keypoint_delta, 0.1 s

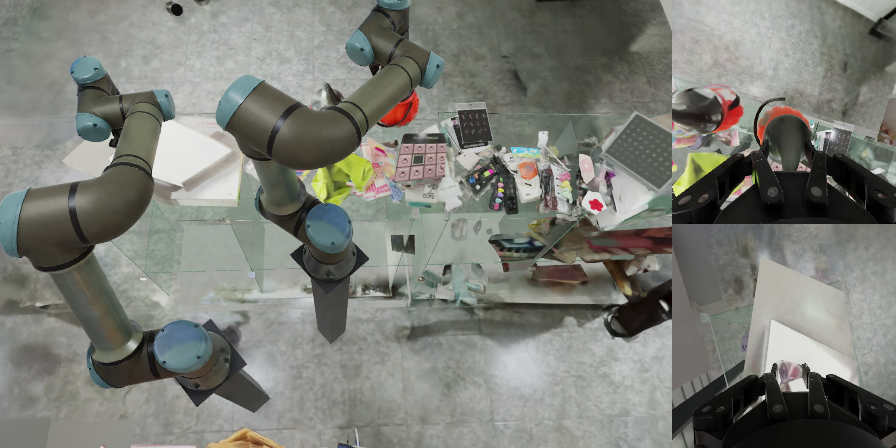R -586 1271 823, 0 100 0, 21 0 98, 41. L 167 1166 966, 13 99 5, 95 -13 29, 60. Camera 1390, 0 91 41, 100 0 0

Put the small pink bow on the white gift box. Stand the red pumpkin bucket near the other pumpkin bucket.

R499531500508499538491499461 L475515500463506489537495511
